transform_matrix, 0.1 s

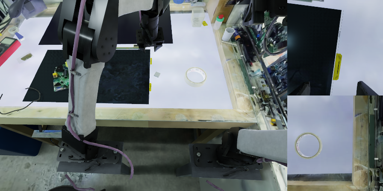R 275 -261 300, 47 1 -88, 1 -100 0, 90. L 418 29 68, 16 1 -99, 13 -99 1, 40. Camera -77 18 549, 49 5 -87, 4 -100 -4
right matrix: 0.881 0.010 0.473 0.275 0.007 -1.000 0.009 -0.261 0.473 -0.004 -0.881 0.300; gripper: 0.090
left matrix: 0.979 0.130 0.155 0.418 0.131 -0.991 0.009 0.029 0.155 0.012 -0.988 0.068; gripper: 0.040

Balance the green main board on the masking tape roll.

left matrix: 0.878 0.454 0.152 0.432 0.446 -0.891 0.087 0.089 0.175 -0.009 -0.985 0.087; gripper: 0.041
